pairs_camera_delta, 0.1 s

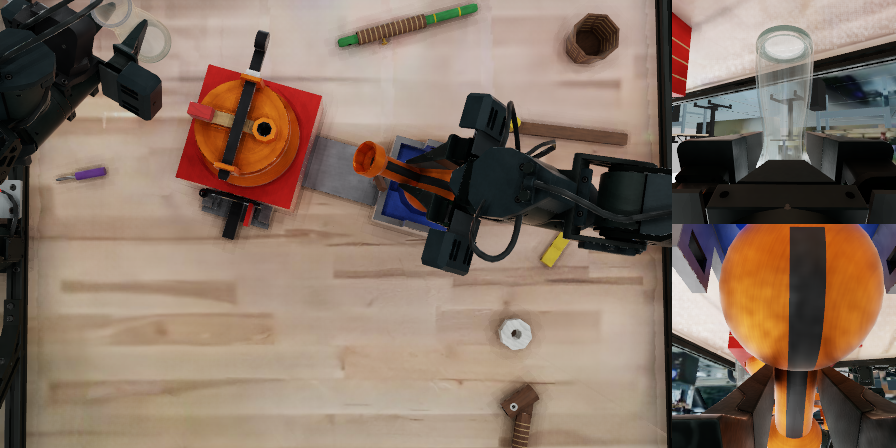R 86 -55 731, -71 -19 68, -28 96 -3, 23. L -248 -238 759, 44 -76 49, -87 -49 2, 39. Camera 865, -1 -4 -100

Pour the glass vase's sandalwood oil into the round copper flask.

R: position x=+0 y=+1 z=+2 rotation rx=+0.3 ry=+0.3 rz=+0.4 grip=-23 | L: position x=+0 y=+0 z=+1 rotation rx=-0.3 ry=+0.3 rz=-0.3 grip=-38
